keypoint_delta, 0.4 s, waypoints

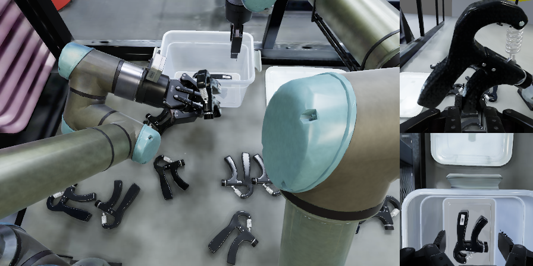R 96 562 612, 0 100 0, -7 -1 -100, 73. L 15 480 325, 91 39 -12, -11 -5 -99, 25. Camera 765, -2 88 48, 100 2 0

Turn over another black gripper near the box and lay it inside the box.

R500500500500500496501500505 L483473490508471507503476457
